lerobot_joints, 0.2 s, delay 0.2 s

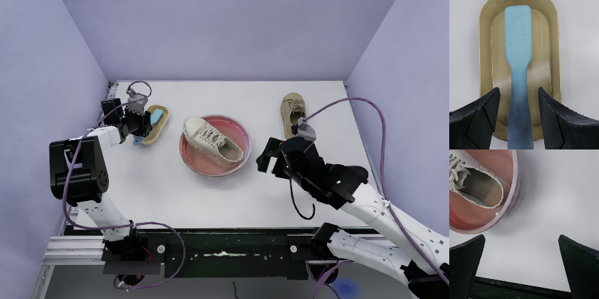R joints 45 54 51 -39 23 47, 225 -138 197, 76 22 -61, -3 -93 -37, 86. L joints 11 106 61 4 23 21, 466 332 58, 75 -26 -60, -36 -93 -4, 44. Camera -111 12 849, 50 0 -86, 0 -100 0
{"right_j1.pos": 44.6, "right_j2.pos": 54.0, "right_j3.pos": 51.2, "right_j4.pos": -38.5, "right_j5.pos": 22.7, "right_j6.pos": 46.5, "right_grip.pos": 100, "left_j1.pos": 10.6, "left_j2.pos": 106.1, "left_j3.pos": 60.9, "left_j4.pos": 3.8, "left_j5.pos": 22.9, "left_j6.pos": 21.4, "left_grip.pos": 52}

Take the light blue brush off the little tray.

{"right_j1.pos": 44.6, "right_j2.pos": 54.0, "right_j3.pos": 51.2, "right_j4.pos": -38.5, "right_j5.pos": 22.7, "right_j6.pos": 46.5, "right_grip.pos": 100, "left_j1.pos": 9.9, "left_j2.pos": 108.9, "left_j3.pos": 59.0, "left_j4.pos": 9.3, "left_j5.pos": 21.1, "left_j6.pos": 20.0, "left_grip.pos": 50}
